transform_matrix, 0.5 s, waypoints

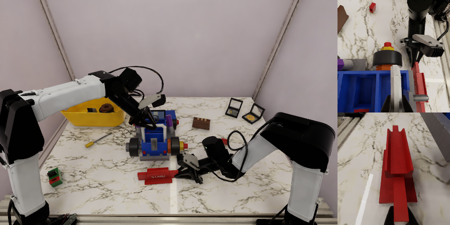R 189 -42 21, -7 90 -42, 100 7 0, 11. L 294 55 192, -13 -69 -71, -98 -4 22, 12. Camera -161 -1 647, 76 0 -65, 0 -100 1
right matrix: -0.026 0.997 -0.067 0.189 0.423 0.072 0.903 -0.042 0.906 -0.005 -0.424 0.021; gripper: 0.011
left matrix: 0.180 -0.975 -0.127 0.294 -0.724 -0.044 -0.688 0.055 0.665 0.216 -0.715 0.192; gripper: 0.012

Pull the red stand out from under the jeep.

right matrix: -0.021 0.999 -0.047 0.173 0.409 0.052 0.911 -0.037 0.912 0.000 -0.409 0.023; gripper: 0.000
left matrix: 0.172 -0.978 -0.121 0.295 -0.702 -0.036 -0.711 0.054 0.691 0.207 -0.693 0.201; gripper: 0.000
